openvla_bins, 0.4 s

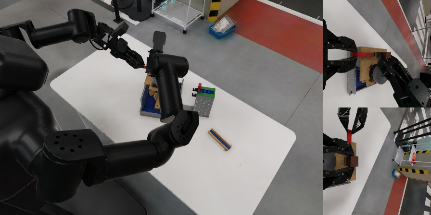R 6 -207 1100, 14 -17 98, 98 16 -12, 30. L -98 -212 1137, 73 50 46, -19 81 -56, 14. Camera 976, -1 -56 -83

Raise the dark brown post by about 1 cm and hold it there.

128 128 128 128 128 128 63 130 128 128 128 128 128 0
